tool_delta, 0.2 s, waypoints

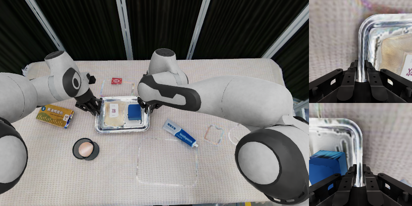R -21 823 332, -19 94 -29, 98 21 4, 12. L -274 824 322, 21 93 -29, 98 -21 5, 13. Camera 857, 1 91 41, 100 -1 0

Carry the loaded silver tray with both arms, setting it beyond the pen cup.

R500500500500500500491 L500500500500500500490
